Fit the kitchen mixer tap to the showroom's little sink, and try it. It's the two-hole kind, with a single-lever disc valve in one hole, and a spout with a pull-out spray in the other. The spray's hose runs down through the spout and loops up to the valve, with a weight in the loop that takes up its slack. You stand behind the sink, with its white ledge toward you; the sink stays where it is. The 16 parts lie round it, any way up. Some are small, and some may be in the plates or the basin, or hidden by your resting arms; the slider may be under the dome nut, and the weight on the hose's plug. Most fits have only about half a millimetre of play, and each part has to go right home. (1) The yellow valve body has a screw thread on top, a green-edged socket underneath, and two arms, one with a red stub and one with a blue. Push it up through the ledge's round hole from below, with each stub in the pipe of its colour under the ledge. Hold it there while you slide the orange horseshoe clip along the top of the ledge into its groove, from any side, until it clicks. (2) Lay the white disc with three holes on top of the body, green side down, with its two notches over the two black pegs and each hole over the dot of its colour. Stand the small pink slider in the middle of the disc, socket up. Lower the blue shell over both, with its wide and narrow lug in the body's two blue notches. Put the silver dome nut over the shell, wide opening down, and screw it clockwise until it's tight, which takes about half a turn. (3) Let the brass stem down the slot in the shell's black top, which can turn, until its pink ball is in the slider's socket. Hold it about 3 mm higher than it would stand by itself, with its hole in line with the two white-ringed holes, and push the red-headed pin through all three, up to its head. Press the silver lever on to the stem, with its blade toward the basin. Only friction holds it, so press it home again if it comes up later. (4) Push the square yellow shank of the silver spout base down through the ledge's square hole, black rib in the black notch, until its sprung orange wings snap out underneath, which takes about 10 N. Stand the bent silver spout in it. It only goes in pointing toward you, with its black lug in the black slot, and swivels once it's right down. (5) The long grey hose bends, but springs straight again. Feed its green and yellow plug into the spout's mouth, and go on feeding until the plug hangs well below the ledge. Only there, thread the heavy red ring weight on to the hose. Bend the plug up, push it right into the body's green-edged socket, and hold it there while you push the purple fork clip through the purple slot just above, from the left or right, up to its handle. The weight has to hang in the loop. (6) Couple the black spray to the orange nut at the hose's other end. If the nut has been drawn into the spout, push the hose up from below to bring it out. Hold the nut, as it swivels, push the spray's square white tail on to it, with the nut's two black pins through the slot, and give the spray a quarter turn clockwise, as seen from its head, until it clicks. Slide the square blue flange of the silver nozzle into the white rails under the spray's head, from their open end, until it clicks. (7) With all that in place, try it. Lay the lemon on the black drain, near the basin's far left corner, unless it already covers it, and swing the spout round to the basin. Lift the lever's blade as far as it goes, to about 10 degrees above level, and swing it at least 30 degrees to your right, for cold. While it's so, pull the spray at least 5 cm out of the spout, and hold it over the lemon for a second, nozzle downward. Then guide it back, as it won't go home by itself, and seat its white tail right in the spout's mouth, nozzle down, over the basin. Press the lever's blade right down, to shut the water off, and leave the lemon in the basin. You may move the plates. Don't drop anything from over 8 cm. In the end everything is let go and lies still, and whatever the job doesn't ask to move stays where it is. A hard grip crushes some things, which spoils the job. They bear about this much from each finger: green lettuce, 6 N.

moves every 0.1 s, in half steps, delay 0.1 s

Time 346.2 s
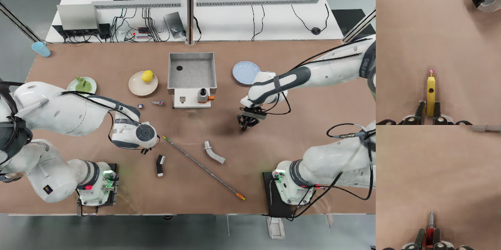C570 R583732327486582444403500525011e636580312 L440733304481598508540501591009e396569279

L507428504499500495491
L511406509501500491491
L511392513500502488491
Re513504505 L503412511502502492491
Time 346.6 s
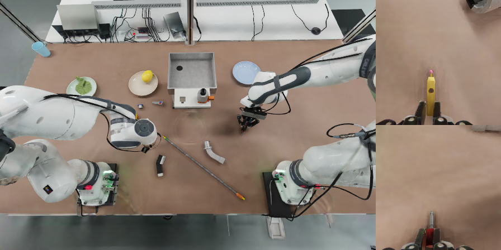C570 R583732327486582444403500525011e636580312 L443725305484599505539502592009e390567273

Re517504506 L510416511501500487491
L523420509499498483491
L533418511495498478491
L526434511496500484491
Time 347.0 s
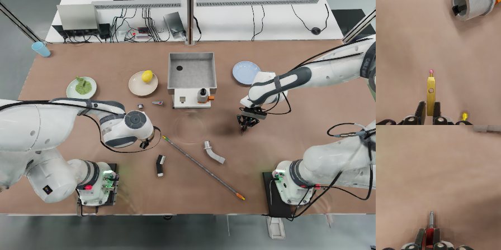C570 R583732327486582444403500523011e637580312 L446713308492600505537498593009e379564263

R499486502 L528432515495498481491
R499472502 L537428515493498477491
R499460502 L544420520492496474491
R503460499e509478470 L537432515493498480491
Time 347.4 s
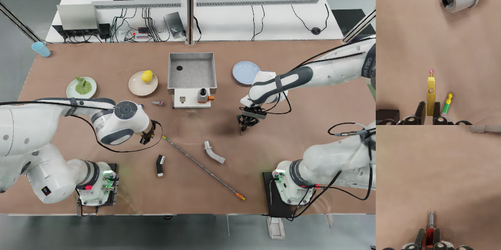C570 R582731327485582444403499524011e638580312 L451703311503600504534495594009e371564258

R492422502499514497490e496456432 L552414522491496472491
R481384508499524497490 L569396530489494463491
R468366514499538495490 L584378539487494455491
R464364518500546493490 L590370545488494451491
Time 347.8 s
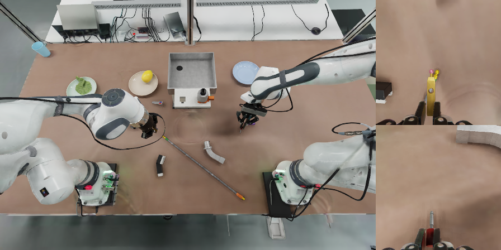C570 R579725328481581444404498529011e641578309 L457694314516599502530493595009e365564255

R456374518501550491490 L593370547489492449491e467504508
R451382515502552492490 L593376547489492449491e479502515
R449386516502552492490 L596382550490492450491
R448388517501554494490 L596386553490490450491
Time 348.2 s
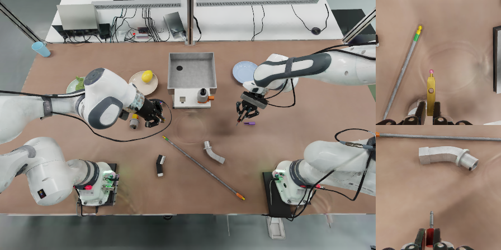C570 R570707333468580449415499552011e634569293 L469675321542591497523492597009e358565255

R445390521501554494490 L599392557491490448491
R442388523503556495490 L598396559491490448491
R437386523504556498490 L598404561492490451491
R433384523504556498490 L601412565492488451491
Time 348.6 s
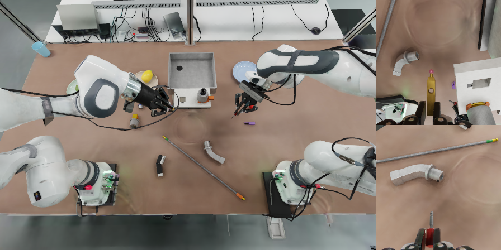C570 R561691337456580460435503576011e622566274 L483656328568573495514493599009e355566261

R431380522505554499490 L604420572494488452491
R428376522504554500490 L606428575495486455491
R431380522505552503490 L601442577498488461491
R433384518505550503490 L596450574499488467491
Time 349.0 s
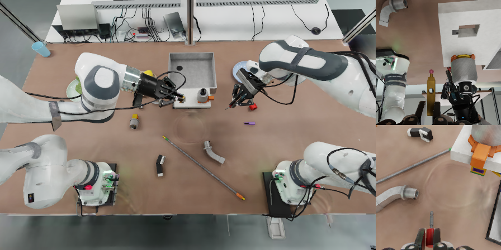C570 R552677342450582473459505591011e615567258 L495642334587550496506498600009e356566268

R446402512504540505490 L581464563499492474491
R448408509504534505490e485522416 L574468556500492477491
R449412507505532508490e490520427 L569472553500492477491
R457428505504524509490 L555482545503494483491
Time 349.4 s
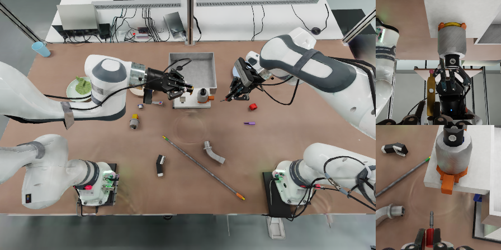C570 R545667345447583484479505598011e611569247 L504635340594535499501501600009e363565272

R455432505507522509490 L550490542504496486491
R455438505507520509490 L546496539504496489491
R458446503507516509490 L542498535503496490491
R457448502507514509490 L540506534504498493491
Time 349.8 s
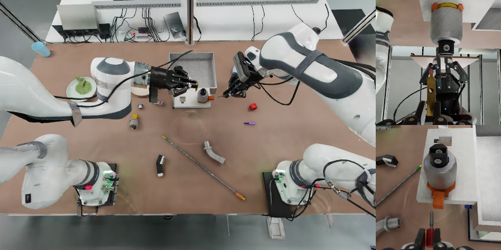C570 R541661346446583489489506599011e610570244 L508633343596527501499502600009e367565273

R456454499507512509490 L540510531504498493491
R459458499507510509490 L535512531506498494491
R460460497505508508490 L532516528507498497491
R463462496505506508490 L530516527505498499491
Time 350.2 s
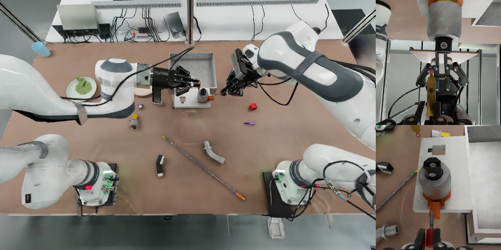C570 R538658347445583492494506600011e610571242 L510633344597523501498503600009e370565273

R464464497507506509490 L528514526505498499491
R466464498507506509490 L528514526505498499491
R467466497507506509490 L527516525505498499491
R469466498507504509490 L527516525505498499491
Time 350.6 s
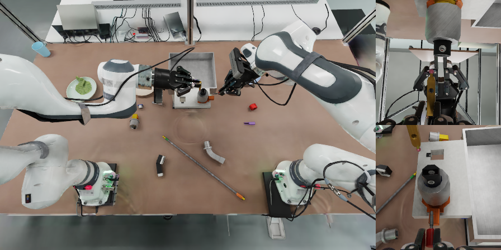C570 R535657347445583493495506600011e610571242 L511635344598522501498504600009e372565274

R469466498507504509490 L525516524505498499491
R472466497505504508490 L525514524507498500491
R472466497505504508490 L523514523507498500491
R474468496505504508490 L523510523507498500491
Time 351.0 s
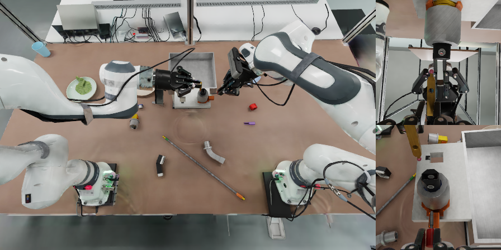C570 R534657347445583493496505600011e609571242 L512636345598521502497504600009e374565274

R478470498507504509490 L521508524507498500491
R480470498507504509490 L521508524506498501491
R480470498507504509490 L521508524506498501491
R480472498505502508490 L522508522
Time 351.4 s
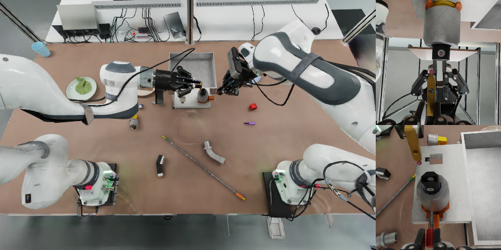C570 R533657347445583494497505600011e609571242 L512636345598521502497504600009e374565274

R481472496505502508490 L522508522
R481472496505502508490 L522508522
R481472496505502508490 L522508522
R481472496505502508490 L522508522
R481472496505502508490 L520508521
R484474495506502506490 L515508514
R491482495505502503490 L509506508
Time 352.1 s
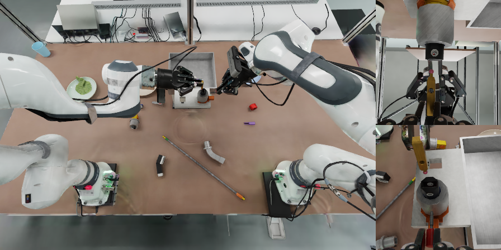C570 R532655347443582495497505600011e609571242 L514637347598521503496502600009e377565274

R496488495 L503502502
R499494495
R500498496
R500500496
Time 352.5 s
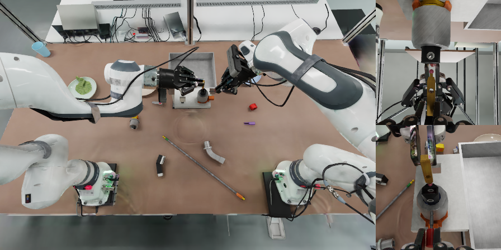C570 R531653347443582497498502600011e608572239 L515638348598522503496501600009e379565275

R500500496
R500500496
R500500496
R501500494
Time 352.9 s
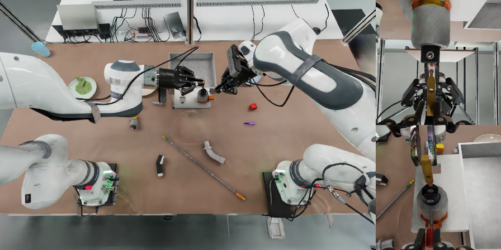C570 R531653347443582497498502600011e608572239 L515638348598522503496501600009e379565275

R503500495
R503502495
R503502495
R505502496
R505502496
R505502496 L502500497503502499491
R505502496 L508504495504504500491
R505502496 L508504495
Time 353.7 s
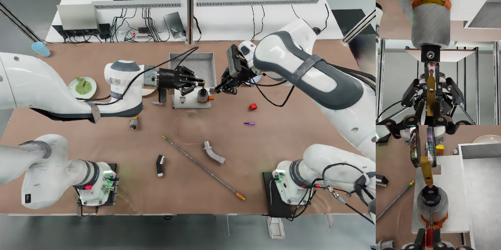C570 R530653347443582497498503600011e608572239 L515637347598521503497500600009e379565275

R505500496 L505506499
R502500497 L504506500
L503508502
L503508502
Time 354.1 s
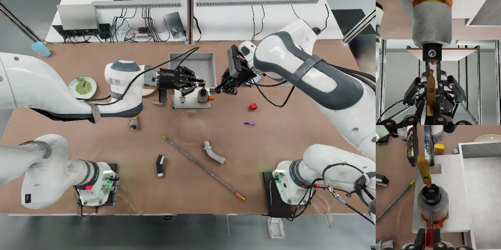C570 R531653347443582497498503600011e608572239 L515637347598521502498499600009e379565275

L503508502
L503508502
L503508502
L503508502
L503506502
L503506502
L503502502
L501500503
hold
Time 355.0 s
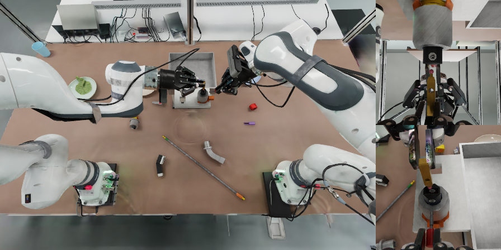C570 R531653347443582497498503600011e608573239 L516638347598521502498499600009e379565275

hold
hold
hold
L501502503
L502506504
L502506501
L502506501
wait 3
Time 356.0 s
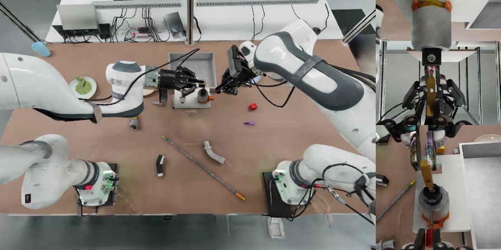C570 R531653347443582497498503600011e608573239 L516639347598522502498499600009e380565275

hold
L502502501
L501506503
L501504503
L499504502
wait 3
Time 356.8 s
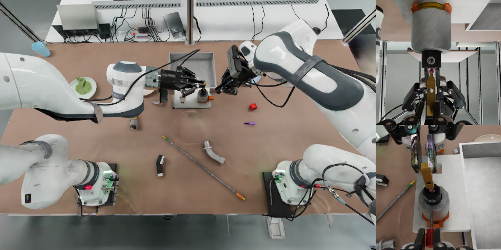C570 R531653347443582497498503600011e608573239 L516639347598522502498499600009e380565275

hold
L499502502
L499504502
L499504502
L499504502
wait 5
L500502500499500497491
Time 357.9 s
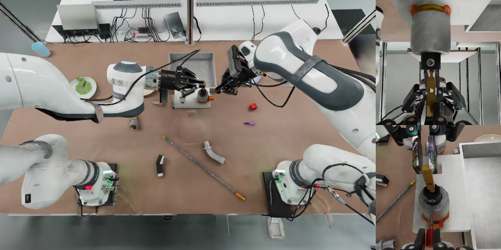C570 R531653347443582497498503600011e608573239 L516640347598522502498499600009e381565275

L500504500
L498506499
L498506499
L497502498
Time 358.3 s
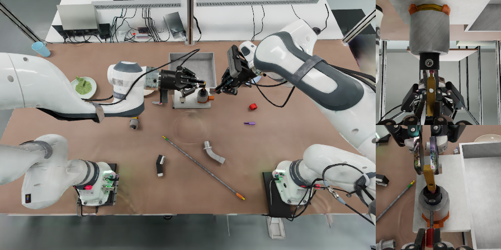C570 R531653347443582497498503600011e608573239 L516640348598521502498499600009e381565275

L498500496
hold
hold
hold
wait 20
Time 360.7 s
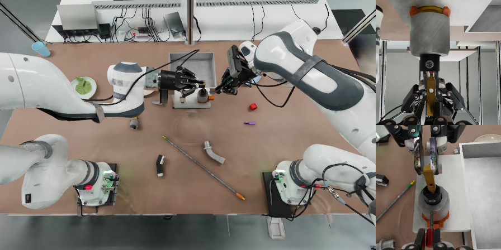C570 R531653347443582497498503600011e608573239 L516640347598521502498499600009e381565275

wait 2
L501504498
L501506498
L503506499
L502504501
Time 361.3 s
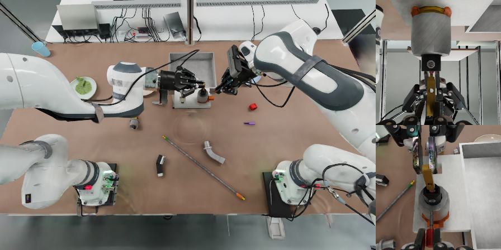C570 R531653347443582497498503600011e608573239 L516640347598521502498499600009e381565275

L502504501
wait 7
L503502502
L503502502
L502502504
L502502504
L502502504
L502502504
L502502504
L502502504
L502502504
L502502504
L502502504
L502502504
L502502504
L502502504
L502502504
L502506504
L502508504
L502506504
L502504504
L501502505
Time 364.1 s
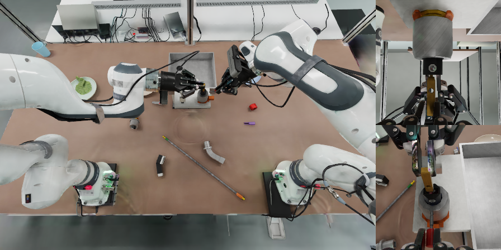C570 R531653347443582497498503600011e608573239 L516642347598521501499499600009e382565275

L501500505
L501498505
L501498505
L501498505
L501498505
L501498505
L501498505
L501500505
L500500504
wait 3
L498504503
L499506502
L499506502
L500504500
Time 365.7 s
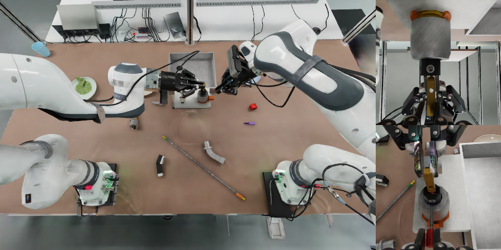C570 R531653347443582497498503600011e608573239 L516642347598521502498499600009e382565275

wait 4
L500502500
L500506500
L500506500
L500506500
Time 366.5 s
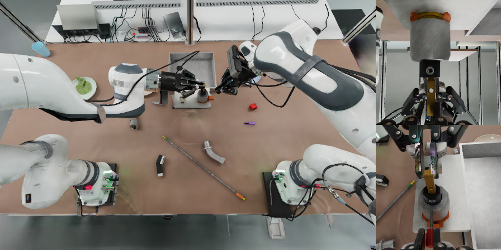C570 R531653347443582497498503600011e608573239 L516642347598521502498499600009e382566275

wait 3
L499504497
L499506497
L499506497
L499506497
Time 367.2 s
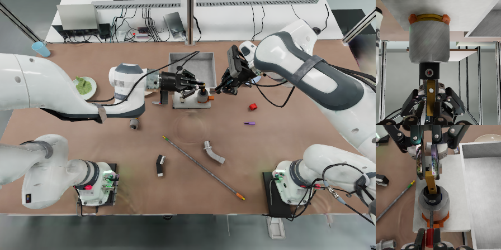C570 R531653347442582496498503600011e608573239 L516643348598521502498499600009e383566275

L499506497
L499504497
L499504495
L498502496
L499502495
L499502495
L499502495
L499502495
L499502495
L499502495
L499502495
L499502495
L499502497
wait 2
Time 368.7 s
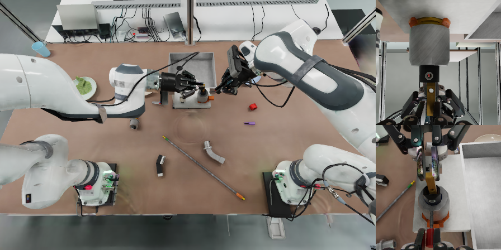C570 R531653347442582496498503600011e608573239 L516644347598521502498499600009e383566275

hold
L501496498
L501496498
L501496498
L501496498
L501496498
L501496498
L501496498
L501498498
L501502498
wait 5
L501504498
hold
hold
hold
hold
L500506500
L500508500
L500506500
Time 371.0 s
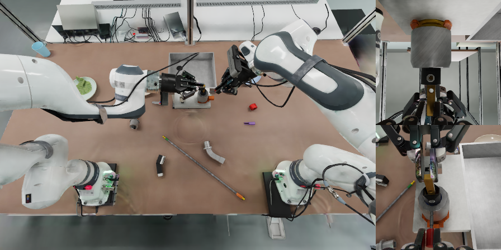C570 R531653347442582497498503600011e608573239 L516644347598521502498499600009e384566275

L500504500
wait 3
L499504502
L499506502
L499506502
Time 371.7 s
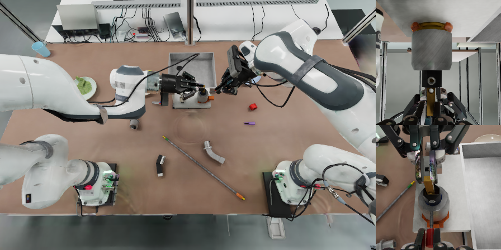C570 R531653347442582497498503600011e608573239 L516645347598521502498499600009e384566276

L501504503
L500502504
hold
hold
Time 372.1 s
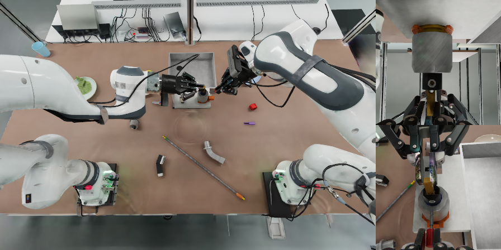C570 R531653347442582497498503600011e608573239 L516646347598521502499499600009e384566276

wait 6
L498502503
L499506502
L499504502
hold
hold
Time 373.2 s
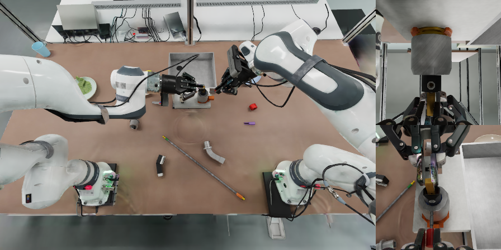C570 R531653347442582497498503600011e608573239 L516647347598521501499499600009e385566276

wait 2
L499502502
L499504502
L499504502
L499504502
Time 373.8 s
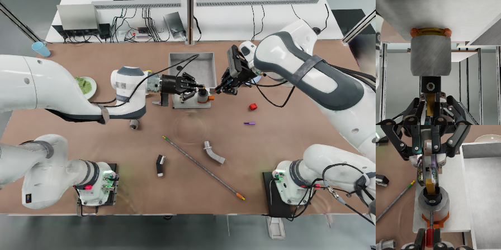C570 R531653347442582497498503600011e608573239 L516647347598521502498499600009e385566276

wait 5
L500504500
L500506500
L500506500
L498506499
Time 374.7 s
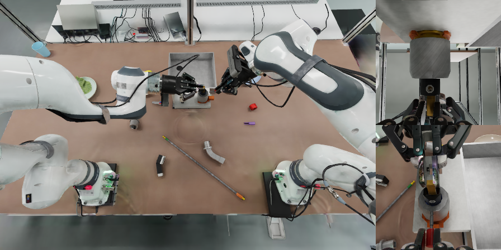C570 R531653347442582497498503600011e608573239 L516648347598521502498499600009e386566276

L499504497
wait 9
L498504499
L498506499
L498506499
L498506499
L500506500
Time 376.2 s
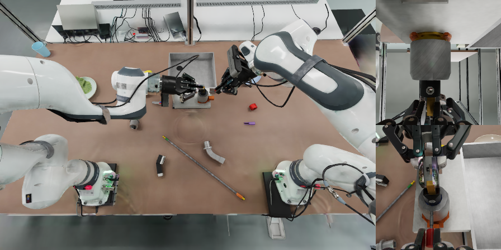C570 R531653347442582497498503600011e608573239 L516648347598520502498499600009e386566276

hold
hold
hold
hold
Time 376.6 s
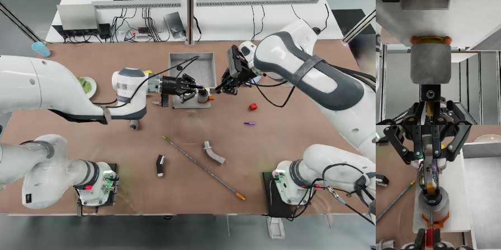C570 R531653347442582497498503600011e609573239 L516649347598521502498499600009e386566276

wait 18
R499502497503500502490
R498506496508502502490
R498506496507502504490
R497506493505502503490
R498506492
R498506492
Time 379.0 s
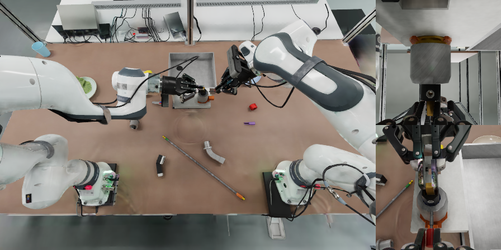C570 R531653347443582498497501600011e609573239 L516649347598521502498499600009e386566276

R498504492
R498504492
R498506492
R500506493
R500504493
R500504493
R500504493
R500504493
R500504493
R500504493
R501502494
R502500497
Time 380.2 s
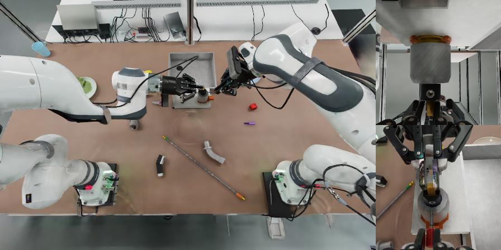C570 R530654347441581498498501600011e609573238 L516649347598521502498499600009e386566276

R504496498
R503496499
R503496499
R503496499
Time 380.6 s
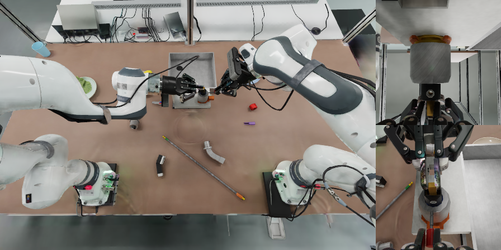C570 R530654346441581499498500600011e609573237 L516649347598521502498499600009e386566276

hold
hold
hold
hold
hold
